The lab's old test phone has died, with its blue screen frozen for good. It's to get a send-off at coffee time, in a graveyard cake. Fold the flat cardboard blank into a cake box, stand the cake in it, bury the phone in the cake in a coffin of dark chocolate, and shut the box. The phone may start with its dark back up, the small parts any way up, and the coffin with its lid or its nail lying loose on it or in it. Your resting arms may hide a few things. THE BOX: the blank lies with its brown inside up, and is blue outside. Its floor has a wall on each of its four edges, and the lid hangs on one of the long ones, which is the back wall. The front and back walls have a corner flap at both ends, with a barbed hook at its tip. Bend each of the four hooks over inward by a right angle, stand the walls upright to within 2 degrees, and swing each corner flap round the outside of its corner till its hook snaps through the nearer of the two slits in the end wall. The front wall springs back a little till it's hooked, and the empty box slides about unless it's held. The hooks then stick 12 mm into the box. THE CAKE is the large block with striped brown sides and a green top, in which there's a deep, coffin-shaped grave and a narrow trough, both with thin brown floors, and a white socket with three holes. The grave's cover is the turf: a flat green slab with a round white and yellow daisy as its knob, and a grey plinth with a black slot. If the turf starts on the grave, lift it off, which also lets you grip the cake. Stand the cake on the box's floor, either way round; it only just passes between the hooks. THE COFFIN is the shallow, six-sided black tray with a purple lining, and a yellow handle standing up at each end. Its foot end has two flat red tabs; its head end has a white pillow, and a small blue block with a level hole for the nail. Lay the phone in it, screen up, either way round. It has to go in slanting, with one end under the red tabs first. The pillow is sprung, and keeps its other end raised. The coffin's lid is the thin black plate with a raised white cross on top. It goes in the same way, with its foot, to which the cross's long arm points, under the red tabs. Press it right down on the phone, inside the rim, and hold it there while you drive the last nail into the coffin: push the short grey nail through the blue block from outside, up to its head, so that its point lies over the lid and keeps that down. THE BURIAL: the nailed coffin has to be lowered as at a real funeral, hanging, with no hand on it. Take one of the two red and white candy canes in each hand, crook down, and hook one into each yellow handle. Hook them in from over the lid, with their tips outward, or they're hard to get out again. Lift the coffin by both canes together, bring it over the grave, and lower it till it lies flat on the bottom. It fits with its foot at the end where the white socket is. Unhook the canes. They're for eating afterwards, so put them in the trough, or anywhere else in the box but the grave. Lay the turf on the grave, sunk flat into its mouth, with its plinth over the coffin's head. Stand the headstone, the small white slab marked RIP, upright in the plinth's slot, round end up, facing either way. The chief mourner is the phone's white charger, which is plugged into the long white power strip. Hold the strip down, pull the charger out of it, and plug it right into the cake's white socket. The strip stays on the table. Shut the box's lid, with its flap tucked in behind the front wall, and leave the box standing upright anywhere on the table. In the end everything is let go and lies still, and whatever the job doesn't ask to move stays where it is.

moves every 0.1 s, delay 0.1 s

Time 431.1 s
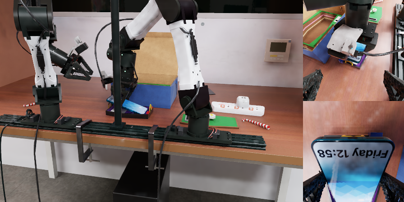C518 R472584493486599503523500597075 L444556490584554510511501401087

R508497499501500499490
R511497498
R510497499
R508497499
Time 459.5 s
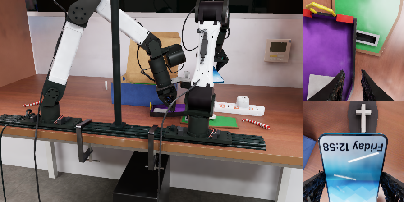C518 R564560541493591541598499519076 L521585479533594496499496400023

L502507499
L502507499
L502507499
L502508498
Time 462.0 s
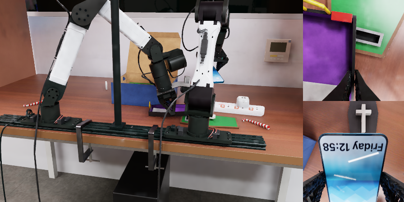C518 R564560541493591541598499519076 L520589478531595496499496400004

L465485496501502498497
L466486498502503497497
L467485500502504496497
L470483502502503496497
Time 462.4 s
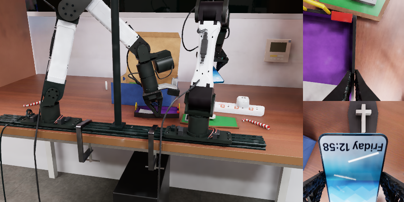C518 R564560541493591541598499519076 L505590475526596495498495400004

L471483502503504495497
L468486502503505496497
L470488502503505496497
L471488504503505497497
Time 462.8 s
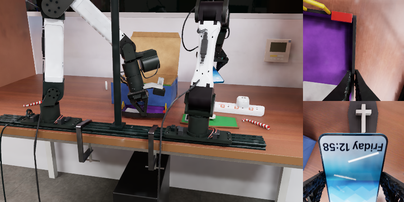C518 R564560541493591541598499519076 L493589475525597495496496400004

L473490504503505497497
L474490504503506498497
L478491503502506498497
L487491503502505498497
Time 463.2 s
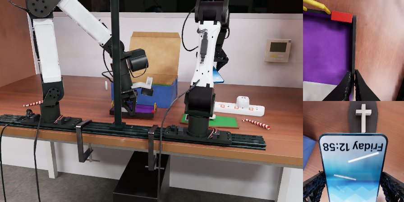C518 R564560541493591541598499519076 L483589475525597496493498400004

L495495506502504498497
L499499507502504498497
L500501508502504498497
L501502508502504499497
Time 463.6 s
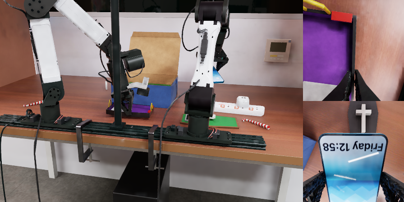C518 R564560541493591541598499519076 L480589477524597497490499400004

L501503508501504500497
L501504506501503499497
L502504505501502498497
L501505503
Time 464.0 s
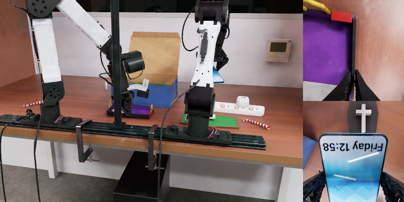C518 R564560541493591541598499519076 L480591478525597497488500401004

L499504502
L497503501
L497503501
L497503501
L497503501
L497503501
L497503501
L497503501
L497503501
L497503501
L497503501
L497503501
L497503501
L497503501500501501519
L497503501500501501519
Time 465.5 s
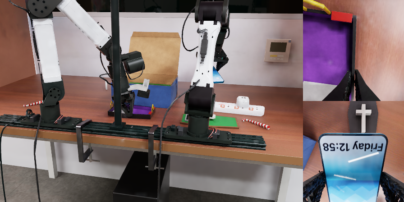C518 R564560541493591541598499519076 L481591478525597497488500401006

L498501501500501501513
hold
L499499502
L499499502
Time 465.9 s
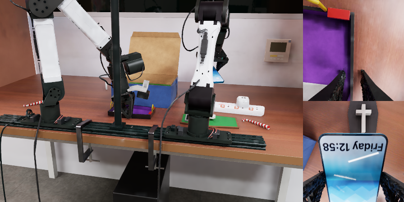C518 R564560541493591541598499519076 L481592478525597496487499401021

L499499502
L499499502
L499499502
L499499502
L500499502
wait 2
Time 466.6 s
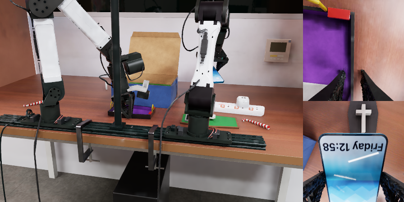C518 R564560541493591541598499519076 L480592478525597496487499401021

hold
R490498489500497500490 L497489501
R481496477500493500490 L495479501
R477495472499492500490 L497474502
R471489469501489500490 L502465505503498491500
R469487467502488500490 L502459507504496485500
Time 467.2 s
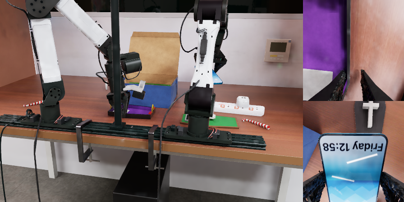C518 R560561536491592539597500523076 L475590478519598495488497401021

R471491468501488500490 L500462505504496485500
R469494468501487500490 L492470500503494485500
R467497466501486500490 L485479496501493485500
R469499468500487501490 L486482496499493486500
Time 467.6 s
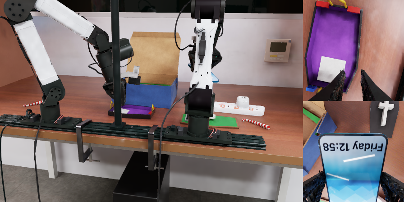C518 R552557528488591539594498533076 L473580480533594503494505400021

R468498468500486501490 L487480496499492485500
R467500467500485501490 L485480495499491484500
R469501468500486501490 L487482494499492485500
R467502469500485501490 L488480495499492484500
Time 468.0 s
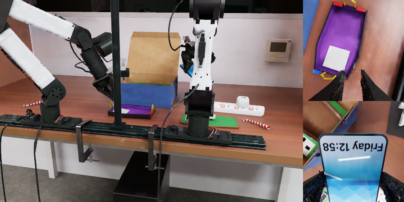C518 R541556518482592536588499547076 L466573481548587510506509401021

R466503468500483501490 L486481495498492484500
R468504469500485501490 L487483495498493485500
R468505469500484501490 L488481494499493484500
R466506468500483501490 L487480493499493483500
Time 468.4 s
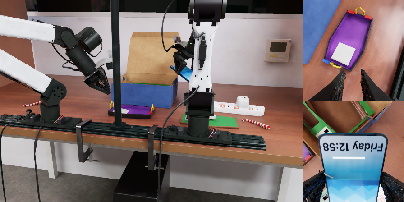C518 R533556511478591534581498558076 L461568482558580517516510402021

R468507470499484501490 L489482494499494485500
R467508471499483501490 L490481494499495483500
R465509471499482501490 L488481493499495483500
R468510472499484501490 L491481492501498483500
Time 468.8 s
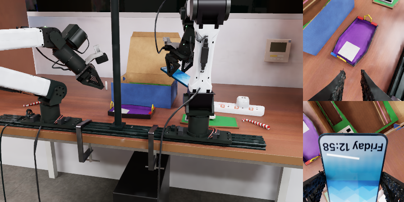C518 R521557504472591529568497573076 L453563483566570527534505406021

R466511473499484501490 L493477492503500482500
R464512474499483501490 L493474491505501481500
R468512477499485501490 L497470493509504481500
R468513479499485501490 L509465497516511484500
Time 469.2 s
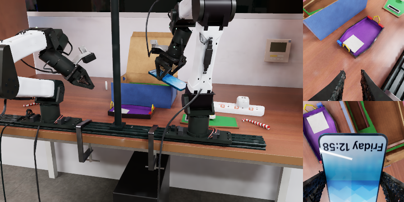C518 R510559497467592523554498584076 L445564481568566532550489414021

R465514480499485501490 L514467502521515489500
R468514482499486501490 L512474500518512494500
R468518484497487500490 L509480500512507495500
R469521486496488499490 L507482500508505496500
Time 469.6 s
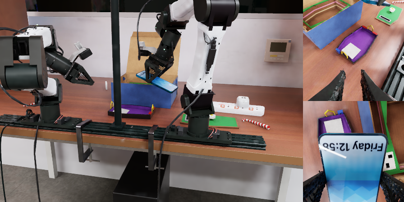C518 R499560494463591520539496592076 L447560481575558532541496409021

R470522486496489499490 L506484500507504496500
R482517489497494499490 L505484500507503497500
R487515492497496499490 L505484500507503497500
R488515493497497499490 L505485500506503497500
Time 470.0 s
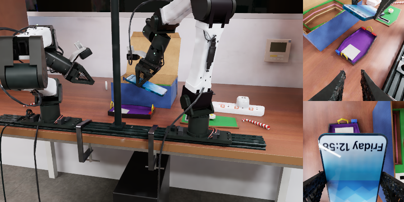C518 R490563492461591515529496596076 L447559481576557532540497409021

R487516493497497499490 L505485500506503497500
R489513494497497499490 L505485500506502497500
R492512494497498499490 L504485501506502497500
R492510496 L504485501506502497500
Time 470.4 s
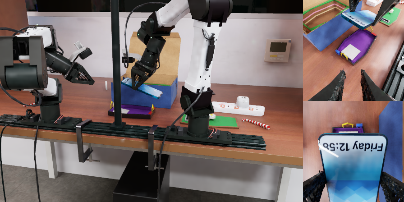C518 R486566492461591512525498597076 L447559481576557532540497409021

R492508497499499500490 L504485501506502497500
R492508497499498500490 L505485500506503497500
R492508497 L505485500506503497500
R494507497 L505485500506502497500
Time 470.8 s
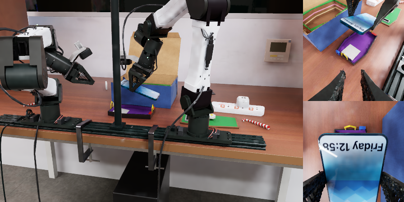C518 R483568491460591511522498598076 L447559481576557532540498408021

R497505498 L504485500506502497500
R499504499 L504485501505502497500
R499503499 L505485500506502497500
R499503499 L505485500505502496500
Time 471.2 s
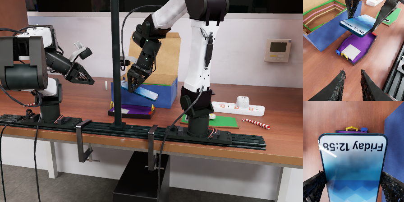C518 R483568491460591510521498598076 L447559481576557532540498408021

R499503499 L504485501505502496500
R499503499 L504485501505502497500
R499503499 L505485500505502497500
R499503499 L505485500505502497500
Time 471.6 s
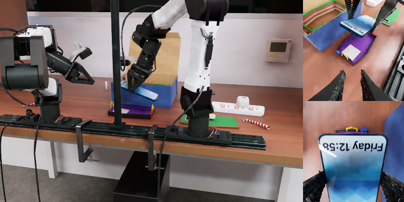C518 R482568491460591510522498598076 L447559481576557532540499408021

R500503499 L504485501505502497500
R501503498 L504486501505502497500
R501502499 L504485501505502497500
R501502498 L504485500505502497500
R501502498 L504485500505502497500
R494506499 L504485500505502497500
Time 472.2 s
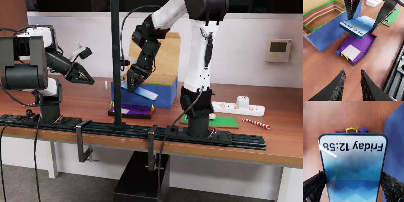C518 R482569491460591510522499598076 L447559481576557532540498408021

R488509500 L505486500505502497500
R483512501 L505486500505502497500
R484511502 L504486501504502497500
R490506502 L504486501505502497500
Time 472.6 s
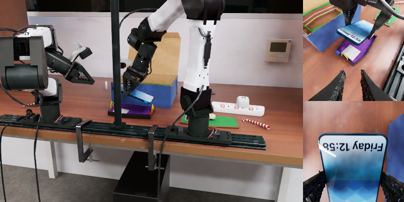C518 R477572491460591509521500598076 L447559481576557532540498408021

R492504504 L504486501505502497500
R492504506 L504486500505502497500
R493505505 L504486500505502497500
R496506503 L505486500505502497500
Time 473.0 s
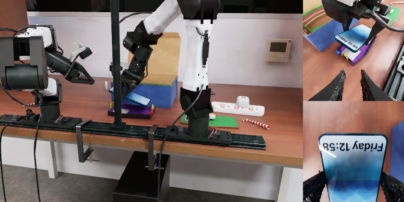C518 R474575491460591509521500598076 L447559481576557532540499408021

R498505503 L505486500505502497500
R500506502 L504486500504502497500
R502509500 L504486500505502497500
R503512499 L504486500505502497500
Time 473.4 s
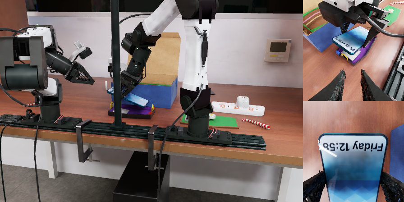C518 R473575492459591510522499598076 L447559481576557532540499408021

R504513497 L504486500504502497500
R506513495498501497490 L504486500504502497500
R507512494498501497490 L504486500504502497500
R506510495498501497490 L504486500504502497500
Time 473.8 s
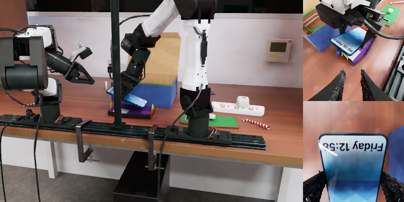C518 R472576493459590511522498598076 L447559481576557532540499408021

R507510494498501497490 L504486500504502497500
R506509494498500497490 L504486500504502497500
R506509495498500497490 L504489500503502497500
R506509495498500497490 L503493499502501498500
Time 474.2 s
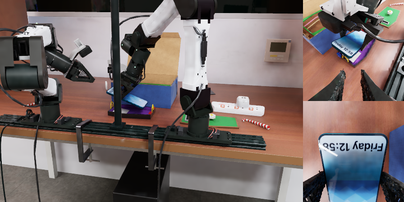C518 R472576493459590511522498597076 L448556481577555533539501408021

R506508495498500497490 L502496499
R506507495 L501497500
R506507495 L501497500
R506507495 L501497500
R506507495 L501497500
R506507495 L501497500
R506507495 L501497500
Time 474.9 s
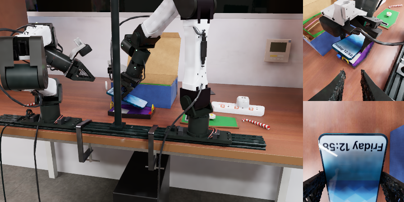C518 R472577493459591511522498597076 L448556481577554533539501408021

R506507495 L501498500
R505506496
R503504497
R502503498
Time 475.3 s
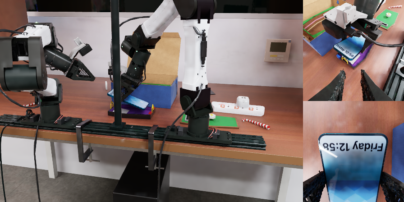C518 R473578492460591510523499597076 L448556481577554533539500408021

R502503498
R502503498
R502503498
R502503498
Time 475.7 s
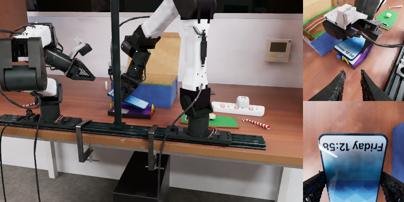C518 R473578492461591510523499597076 L448556481577554533539501408021

R502502499
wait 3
R500503500
R500506500
R500508500
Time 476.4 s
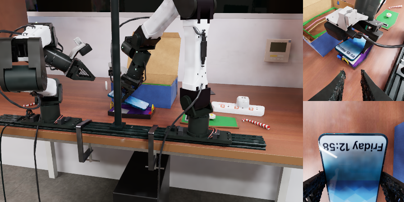C518 R474579492461592509523500597076 L448556481577554533539501408021

R500508501
R499507501
R499507501
R499507502
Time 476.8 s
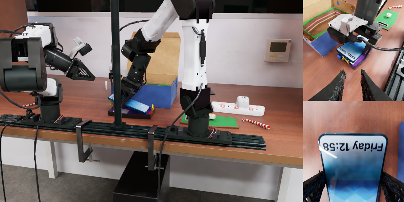C518 R474582491462592509523500597076 L448556481577554533539501408021

R499507502
R499505501
R499502501
R499500502
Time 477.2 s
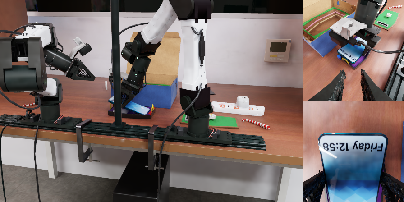C518 R474584491462592509523500597076 L448556481577554533539501408021

R498499502
R498499502
R498499502
R498499502
R498499502
R499499502
hold
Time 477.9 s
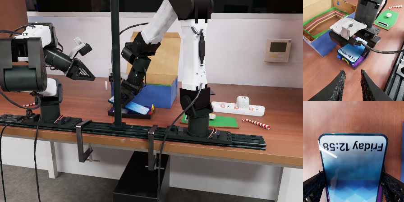C518 R474584492461592509523500597076 L448556481577554533539501408021

hold
R502500500
R505500500
R508500499
R509499498
R511499497501499499490
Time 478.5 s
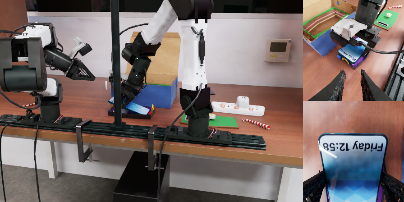C518 R474584491461592509522500597076 L448556481577554533539501408021

R513499497
R512499498
R510499499
R508499499
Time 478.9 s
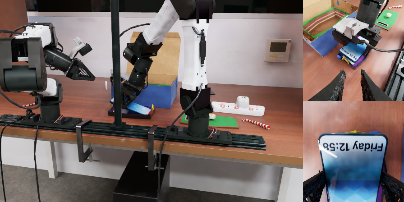C518 R476584491462592510522499598076 L448556481577554533539501408021

R507499499
R507499499
R507499499
R506499499
R503499499
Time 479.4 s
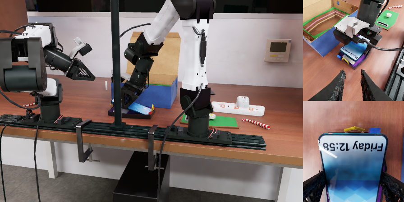C518 R477584491462592509522499598076 L448556481577554533539501408021

R501499500
R501498500
hold
hold
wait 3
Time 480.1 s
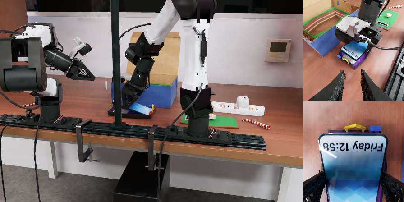C518 R478585490463592509521499598076 L448556481577554533539501408021

R499498501
R499498501
R499498501
R498501501499501497490
R497504501498501493490
R495506503499501490490
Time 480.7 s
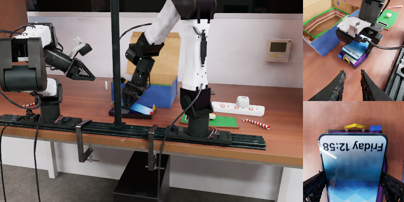C518 R480585489466594507522501598076 L448556481577554533539501408021

R490506509500501490490
R489506509500501490490
R491506510500502491490
R491504510501502494490
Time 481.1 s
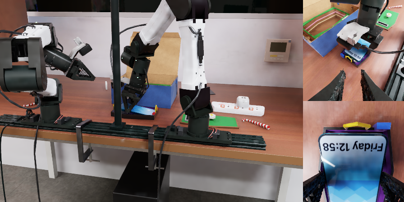C518 R480588489478597504521501598076 L448556481577554533539501408021

R492504509501502493490
R492505508501502492490
R492504508501501494490
R492502508502502497490
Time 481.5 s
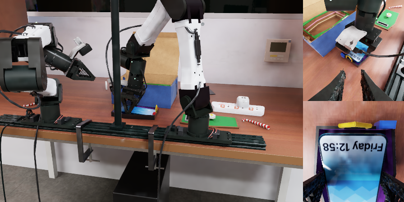C518 R480590489484599502521501598076 L448556481577554533539501408021

R491500508
R491499507
R491499507
R490499506
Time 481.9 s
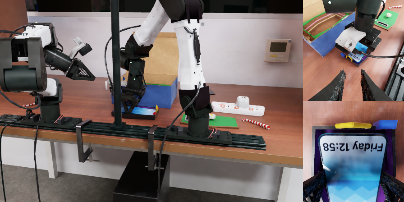C518 R480590489486599503521500598076 L448556481577554533539501408021

R490499506
R490499507
R490499507
R490499507
R490499506
R490499507
R492499505
R493500504
R493500504
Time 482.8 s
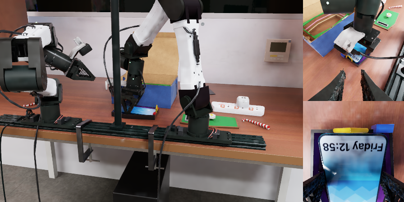C518 R480590490487599504522499598076 L448556481577554533539501408021

R493500504
R493500504
R493500504
R493499504
R494499503
R496499502
R497499502
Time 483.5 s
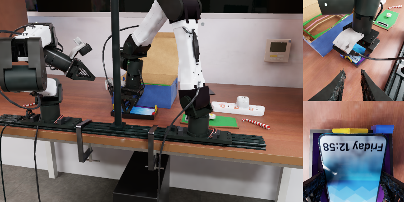C518 R479590490487599504522499598076 L448556481577554533539501408021

R497499502
R497499502
R497499502
R497499502
R497499502
R498500501
hold
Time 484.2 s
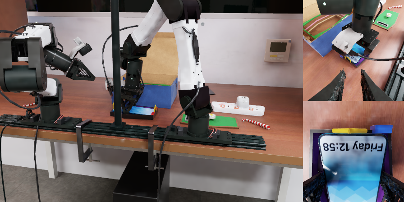C518 R478590491487599504522499597076 L448556481577554533539501408021

hold
hold
R499500500500500500514
R499500500500500500509
R499500501500500500507
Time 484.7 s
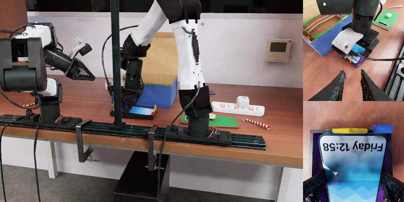C518 R478590491486599505522499597085 L448556481577554533539501408021

hold
R502502499
R502502499
R502502499
R502502499
R502502499
R502502498
R502502499
R502502499
R502502499
R502502499
R502502499
R502502499
R502501499
R501501499
R501501499
R501501499
R502501499
R502501499
R501501499
R501501498
R501501499
R501494499
R501486500
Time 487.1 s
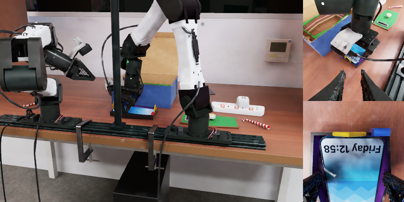C518 R478590491486599505522499597084 L448556481577554533539501408021

R500474501
R499463502
R503450507504502504500
R508440514506504506500
